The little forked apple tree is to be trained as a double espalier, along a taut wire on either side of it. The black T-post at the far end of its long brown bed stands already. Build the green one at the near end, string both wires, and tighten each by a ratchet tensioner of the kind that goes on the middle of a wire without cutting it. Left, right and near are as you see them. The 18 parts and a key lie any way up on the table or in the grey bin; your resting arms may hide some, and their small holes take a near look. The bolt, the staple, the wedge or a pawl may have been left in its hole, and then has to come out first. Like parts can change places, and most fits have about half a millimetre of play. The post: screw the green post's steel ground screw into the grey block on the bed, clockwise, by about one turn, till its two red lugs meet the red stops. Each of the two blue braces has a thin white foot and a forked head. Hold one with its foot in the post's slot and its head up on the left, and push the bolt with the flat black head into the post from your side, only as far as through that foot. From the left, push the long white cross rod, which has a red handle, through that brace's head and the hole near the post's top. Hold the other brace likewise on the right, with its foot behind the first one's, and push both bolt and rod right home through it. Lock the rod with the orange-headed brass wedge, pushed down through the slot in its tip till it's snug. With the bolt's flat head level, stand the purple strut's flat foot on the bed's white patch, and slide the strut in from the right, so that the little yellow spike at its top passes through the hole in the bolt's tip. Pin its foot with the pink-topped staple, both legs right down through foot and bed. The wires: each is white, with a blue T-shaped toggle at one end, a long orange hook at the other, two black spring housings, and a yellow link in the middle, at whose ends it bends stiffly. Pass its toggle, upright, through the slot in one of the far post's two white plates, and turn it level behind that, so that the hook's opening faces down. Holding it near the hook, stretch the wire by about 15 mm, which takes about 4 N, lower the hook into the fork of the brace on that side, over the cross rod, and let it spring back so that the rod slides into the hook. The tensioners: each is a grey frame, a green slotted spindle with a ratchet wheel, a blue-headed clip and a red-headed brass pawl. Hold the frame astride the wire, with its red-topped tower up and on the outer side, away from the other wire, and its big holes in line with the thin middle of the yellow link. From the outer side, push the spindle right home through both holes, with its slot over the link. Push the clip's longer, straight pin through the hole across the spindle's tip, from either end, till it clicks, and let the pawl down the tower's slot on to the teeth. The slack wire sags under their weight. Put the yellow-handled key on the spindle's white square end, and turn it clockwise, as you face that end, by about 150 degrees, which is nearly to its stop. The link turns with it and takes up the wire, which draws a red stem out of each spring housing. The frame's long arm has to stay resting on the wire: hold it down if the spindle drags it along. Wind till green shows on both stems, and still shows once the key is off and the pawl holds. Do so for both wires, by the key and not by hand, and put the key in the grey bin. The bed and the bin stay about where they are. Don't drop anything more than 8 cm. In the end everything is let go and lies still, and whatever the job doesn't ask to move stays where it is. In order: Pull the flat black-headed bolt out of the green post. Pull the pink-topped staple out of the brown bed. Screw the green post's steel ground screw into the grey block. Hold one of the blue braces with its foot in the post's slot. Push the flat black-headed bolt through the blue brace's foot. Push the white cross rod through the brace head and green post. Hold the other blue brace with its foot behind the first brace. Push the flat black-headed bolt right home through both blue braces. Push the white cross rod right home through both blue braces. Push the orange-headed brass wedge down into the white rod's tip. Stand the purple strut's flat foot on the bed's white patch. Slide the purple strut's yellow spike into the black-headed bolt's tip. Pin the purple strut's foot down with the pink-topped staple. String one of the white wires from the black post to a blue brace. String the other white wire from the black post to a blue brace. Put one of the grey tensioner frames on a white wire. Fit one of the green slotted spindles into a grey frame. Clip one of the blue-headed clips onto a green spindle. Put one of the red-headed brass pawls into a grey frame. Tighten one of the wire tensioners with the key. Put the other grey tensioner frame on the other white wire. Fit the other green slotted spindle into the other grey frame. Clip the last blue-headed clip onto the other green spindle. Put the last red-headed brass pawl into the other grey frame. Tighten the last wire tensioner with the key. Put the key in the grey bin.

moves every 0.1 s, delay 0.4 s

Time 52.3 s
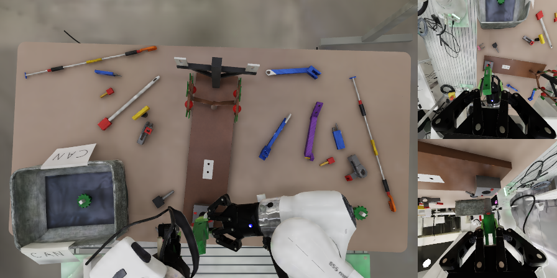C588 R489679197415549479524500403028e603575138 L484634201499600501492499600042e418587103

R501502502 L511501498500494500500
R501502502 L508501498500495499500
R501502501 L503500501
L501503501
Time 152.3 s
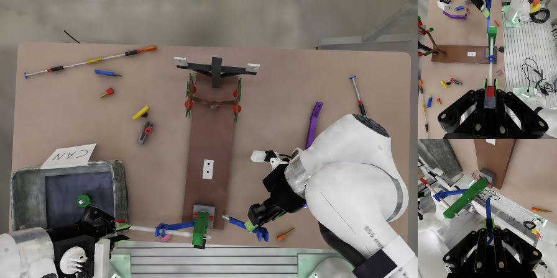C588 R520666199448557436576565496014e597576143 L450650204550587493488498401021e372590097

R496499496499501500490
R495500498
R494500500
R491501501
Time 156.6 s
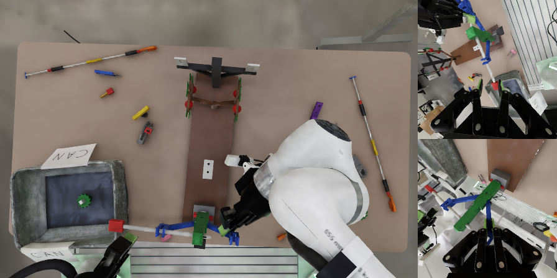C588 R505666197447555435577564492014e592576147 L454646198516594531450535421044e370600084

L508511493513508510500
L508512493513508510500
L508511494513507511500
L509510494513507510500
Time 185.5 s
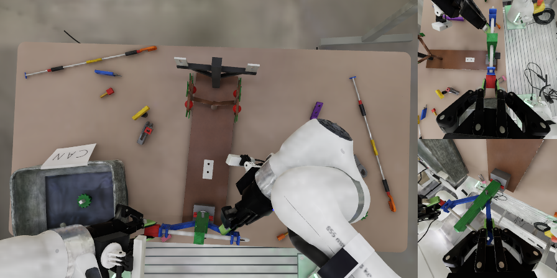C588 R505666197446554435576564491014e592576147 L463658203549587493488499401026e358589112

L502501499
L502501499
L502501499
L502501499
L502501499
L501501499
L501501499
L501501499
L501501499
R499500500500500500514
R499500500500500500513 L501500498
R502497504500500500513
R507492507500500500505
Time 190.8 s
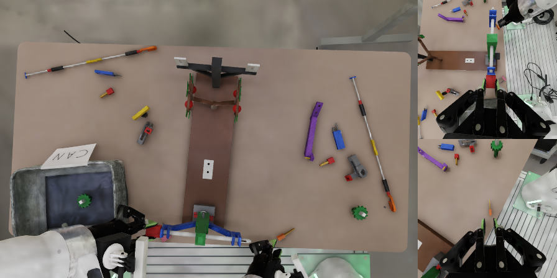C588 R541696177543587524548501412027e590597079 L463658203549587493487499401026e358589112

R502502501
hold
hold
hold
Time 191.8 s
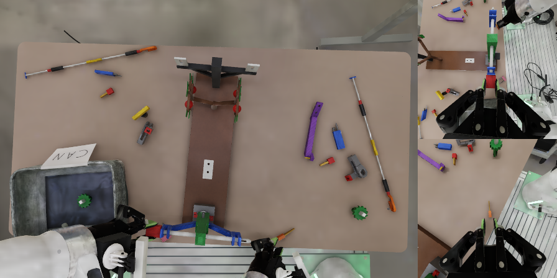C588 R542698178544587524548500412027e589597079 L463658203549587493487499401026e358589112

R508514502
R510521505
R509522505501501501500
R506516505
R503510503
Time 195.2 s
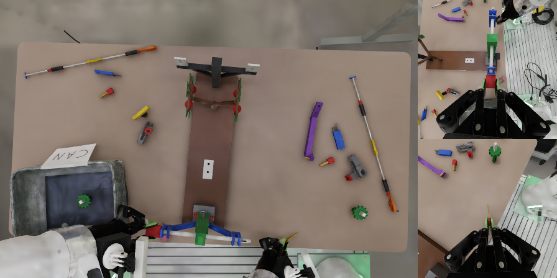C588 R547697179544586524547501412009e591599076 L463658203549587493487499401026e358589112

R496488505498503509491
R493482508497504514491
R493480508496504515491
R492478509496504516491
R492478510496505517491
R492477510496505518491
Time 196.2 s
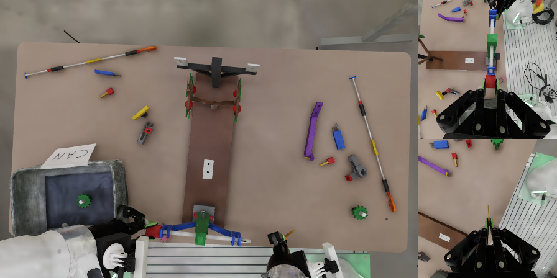C588 R542683186513598515535510407009e597599076 L463658203549587493487499401026e358588112

R492477510496505517491
R490477510496505517491
R489476510496505517491
R489476509496505517491
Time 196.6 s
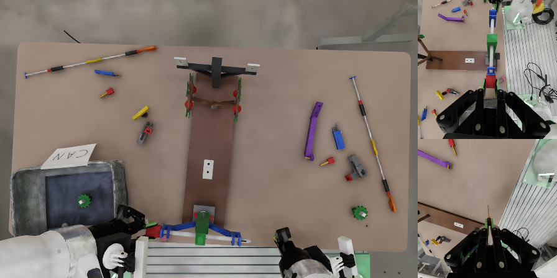C588 R538673190488599510525513404009e601598077 L463658203549587493487499401026e358588112

R489476509496505517491e502497503
R488476508496505517491e502498503
R488476507496505517491
R487476505496505517491
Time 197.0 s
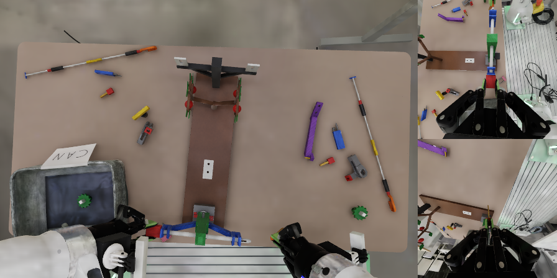C588 R534662194464593507514513402009e603597078 L463658203549587493487499401026e358588112

R486476503496505518491
R485477500496505518491
R485478498496505517491
R483478496497506517491
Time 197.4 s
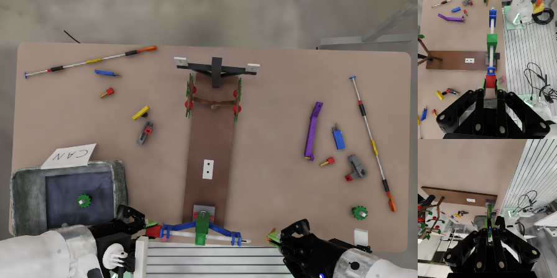C588 R529652197442581506504510401009e606597078 L463658203549587493487499401026e358588112

R483479496496506517491
R485487495497505513491
R489495497498503508491
R491498499499502505491
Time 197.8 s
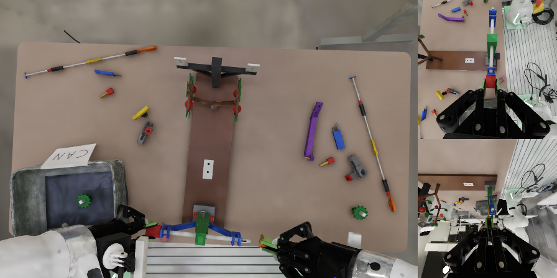C588 R522641197424564507495505400009e610598078 L463658203549587493487499401026e358588112

R492498499499502505491
R496500500500502503491
R499505500
R500507501
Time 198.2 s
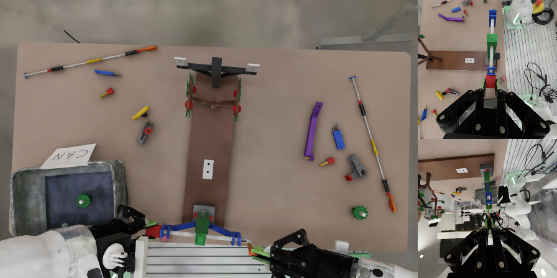C588 R517637195415552509490500401009e614601076 L463658203549587493487499401026e358588112

R500508501e494499499
R499507501e494499499
R500505502
R500502501
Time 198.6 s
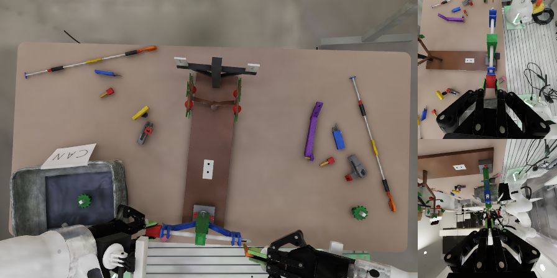C588 R516638195414551510489501401009e614601076 L463658203549587493487499401026e358588112

hold
hold
R500504501
R500507500
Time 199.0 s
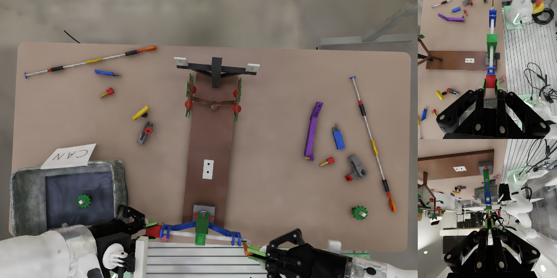C588 R516639195414551510489501401009e613601076 L463658203549587493487499401026e358588112

R500507501
R499505501
R499504501
R499506501
R499506501
R499506501
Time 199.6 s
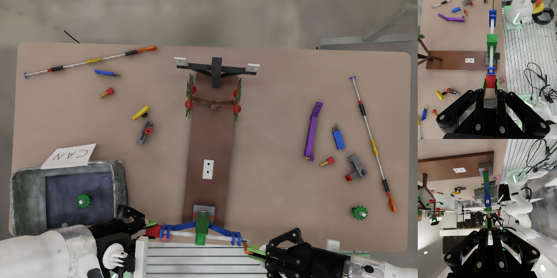C588 R516641195414550510489501401009e613601076 L463658203549587493487499401026e358588112

R499507501
R500506501
R499504501e495499499
Re495500499
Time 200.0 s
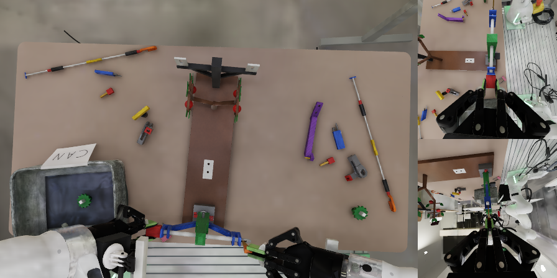C588 R516643194414550510489501401009e613601076 L463658203549587493487499401026e358588112

hold
hold
hold
R500501501
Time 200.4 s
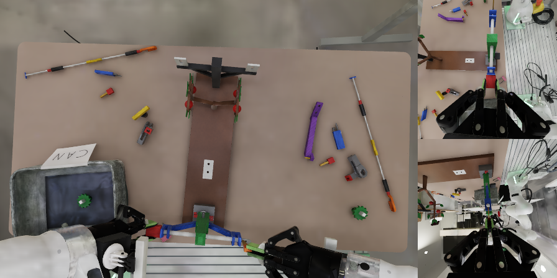C588 R516644194414550510488501401009e613601076 L463658203549587493487499401026e358588112

R500503500
R500504500
R500504500
R500502500
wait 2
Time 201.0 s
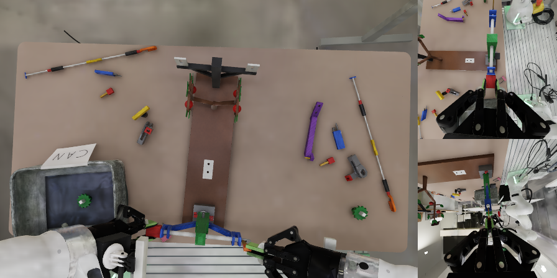C588 R516645194414550510488500401009e612601076 L463658203549587493487499401026e358588112

hold
R500505501
R499508501
R499509501
R499508500
R500504500
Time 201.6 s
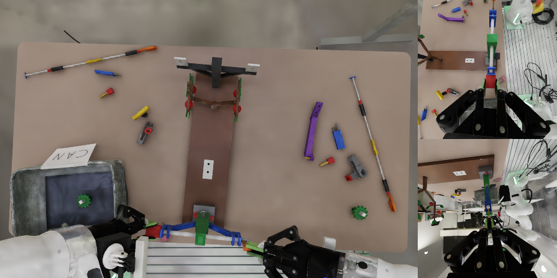C588 R516646195414551510488500401009e612601076 L463658203549587493487499401026e358588112

R499505500
R499505500
R499506500
R499506500
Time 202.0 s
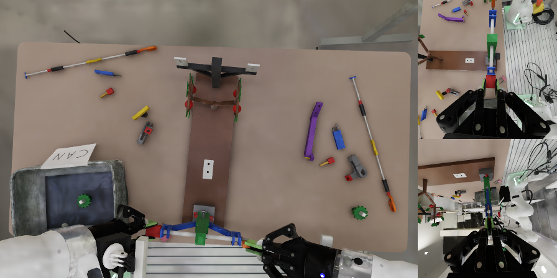C588 R516649195414551510488500401009e612600077 L463658203549587493487499401026e358588112

R499506500
R499505500
R500503500
R500503500e496500499
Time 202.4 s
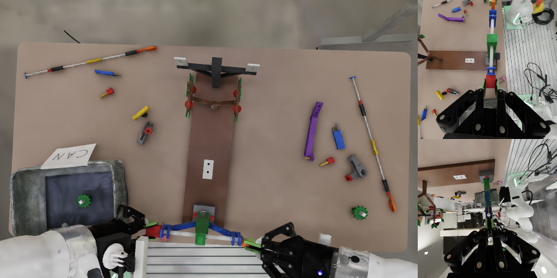C588 R516651195414550510488500401009e612599077 L463658203549587493487499401026e358588112

R500503500e496500499
R500503499
R500503499
R500503499
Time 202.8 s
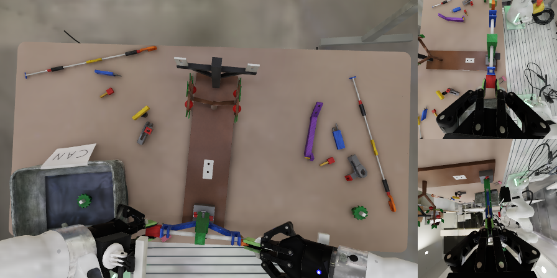C588 R516652195414550511488501401009e612599077 L463658203549587493487499401026e358588112

R500503499
R500503499
R500503499
R500503499
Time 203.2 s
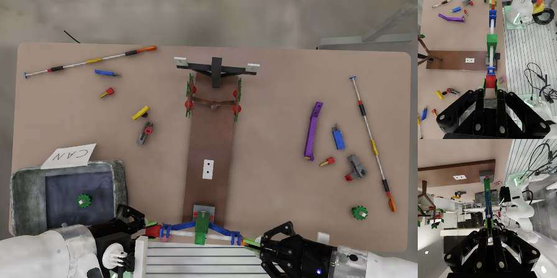C588 R516652195414550511488501401009e611599077 L463658203549587493487499401026e358588112

R500503499
R500503499
R500503499
R500503499500500499514
R500503499500500499513
R500503499500500499513
L498500501
L498501502
L498500501
hold
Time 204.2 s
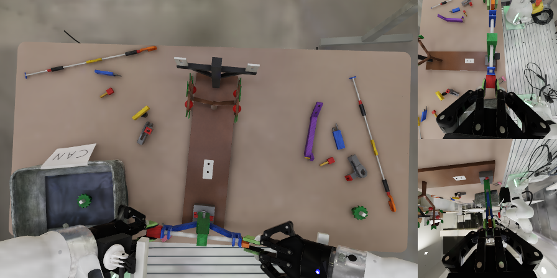C588 R516653195415551510488501401022e611599077 L464658202549587492487499401026e358588113

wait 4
R505496500
R510493500
R516489499
R517489498
R515493498500500500509
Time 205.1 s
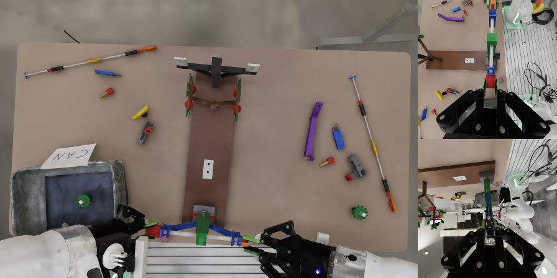C588 R516652195414551511488501401022e611600076 L463658203549587493487499401026e358589112

R512496499500499500509
R513505506503495496506
R517510512506490492500
R517514518507488489500
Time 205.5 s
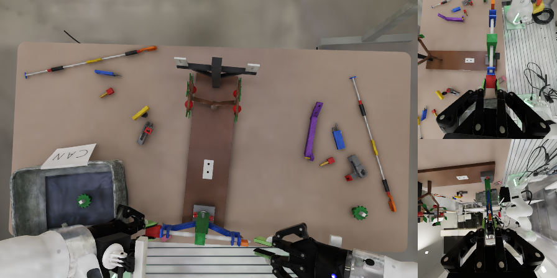C588 R522647194414550511488501401024e611602074 L463658203549587493487499401026e358589112

R516514520508487489500
R515515518508487488500
R515515517508488489500e486479526
R515516518508488489500e486481526
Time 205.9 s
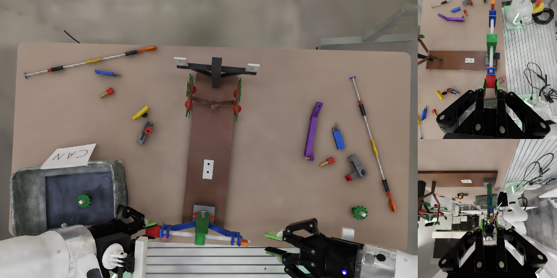C588 R529651198419558505500509400031e609598078 L463658203549587493487499401026e358589112

R514516518508488489500
R514517518507487488500
R513516519508488489500
R514517519508488489500
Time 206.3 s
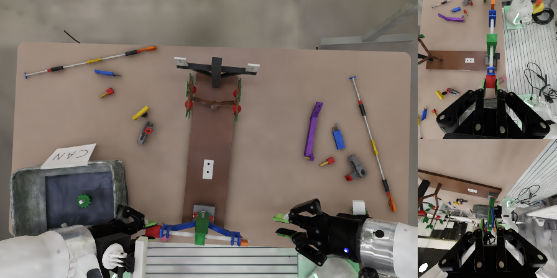C588 R536657205429571500520519404031e605588090 L463658203549587493487499401026e358589112

R514517518508488489500
R514516518508488488500
R514516520509488489500
R514517519509487489500
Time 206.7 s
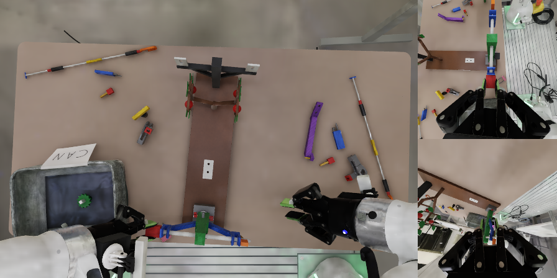C588 R542664212443582496541525412031e601583100 L463658203549587493487499401026e358589112

R514517519508488489500
R514517519508488488500
R513517519508488488500
R513517519508488489500
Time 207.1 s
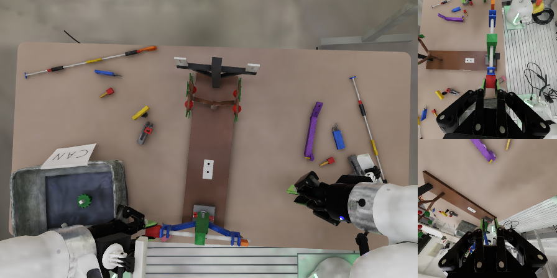C588 R549671219458591498560526425031e599580107 L463658203549587493487499401026e358589112

R514517520508488489500
R514517520508487489500
R513517519509487489500
R513517518509488489500
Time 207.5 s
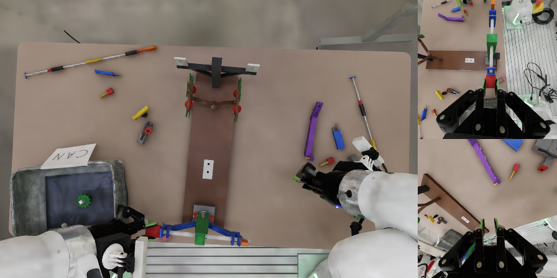C588 R555678227475597502577522440031e597578114 L463658203549587493487499401026e358589112

R514518518509488489500
R513519518508488489500
R511517517507489490500
R507512511505493493500
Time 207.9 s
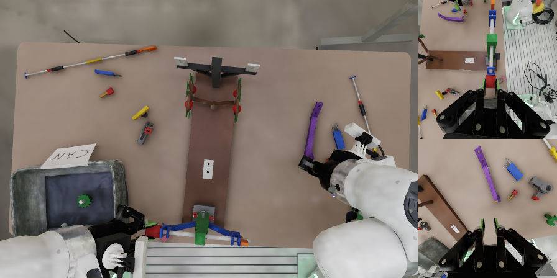C588 R562684234490599511589514457031e595577119 L463658203549587493487499401026e358589112

R504510508504495495500
R503510507503496496500
R503512507503496497500
R502510506502497498500
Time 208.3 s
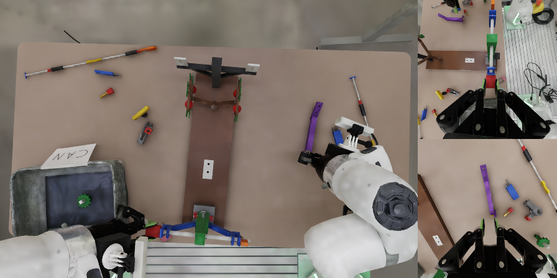C588 R567690240501598519596504472031e593576124 L463658203549587493487499401026e358589112

R501507504502497498500
R500507503
R499508503
R499509503
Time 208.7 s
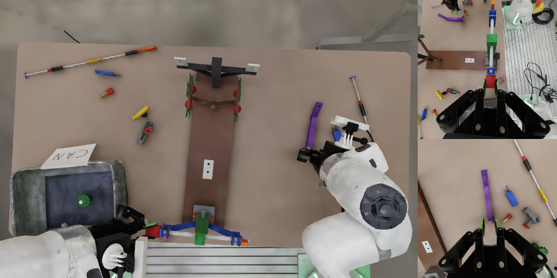C588 R569694243505597523597501477031e592576127 L463658203549587493487499401026e358589112

R498507503
R498504501
R498501501
hold
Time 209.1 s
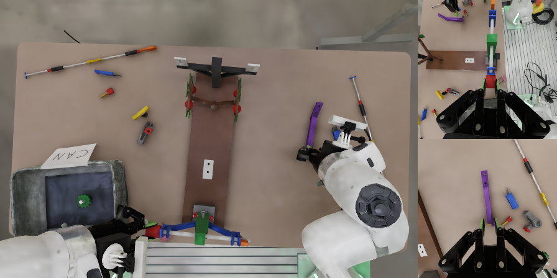C588 R570696244506597524598500478031e592576129 L463658203549587493487499401026e358589112

hold
hold
hold
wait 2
R500509502
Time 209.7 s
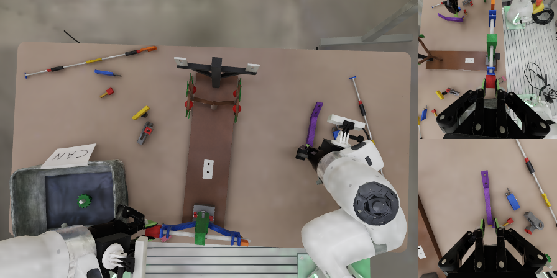C588 R569697244506597524598500478031e591575132 L463658203549587493487499401026e358589112

R501516504
R502523506
R502522506
R501515504
R500509503
R500503502500499499469
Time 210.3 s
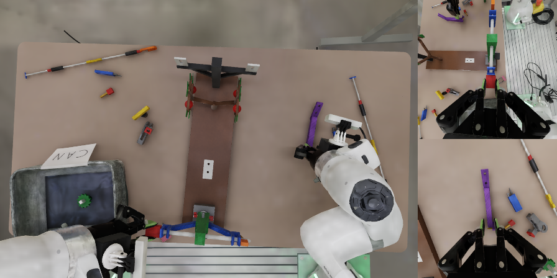C588 R570703245505597524598500479031e591576136 L463658203549587493487499401026e358589112

R500500501500499499469
R500499500500500500472
R501499499500500500482
R501500499500500500484
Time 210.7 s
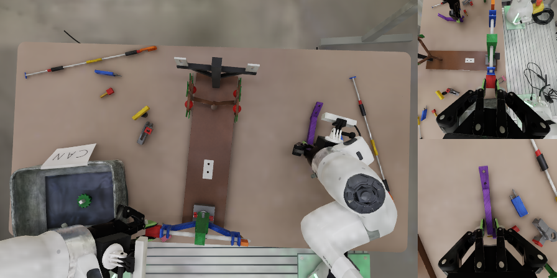C588 R570708247506597524598499479028e592576142 L463658203549587493487499401026e358589112

R501500499500500500484
R501499499500500500484
R500499499
hold
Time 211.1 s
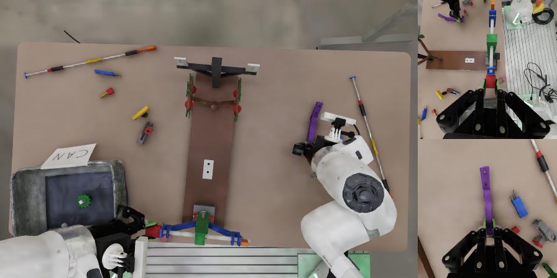C588 R570708247506597524598499480016e592576142 L463658203549587493487499401026e358589112

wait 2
R500496500
R500491500
R500484500
R500481500
R500481500
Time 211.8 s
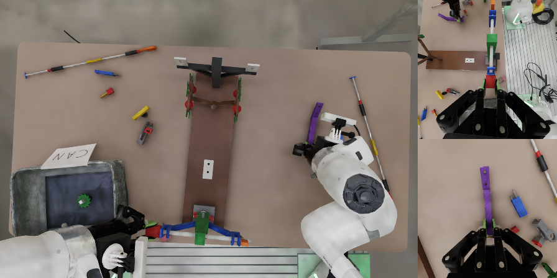C588 R570707246506597524598499480016e592576141 L463658203549587493487499401026e358589112

R500482500
R500489500
R500496500
hold
